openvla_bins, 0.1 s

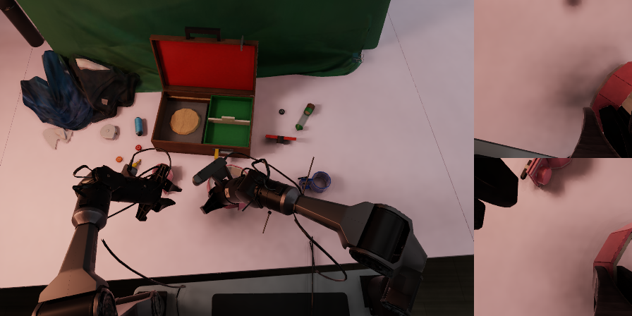R -62 100 855, -44 16 89, 72 -54 45, 9. L -165 95 807, 51 19 84, 44 -89 -7, 31. Camera 903, -2 -42 -91

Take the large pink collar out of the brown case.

128 133 132 137 129 120 6 128 128 128 128 128 128 81
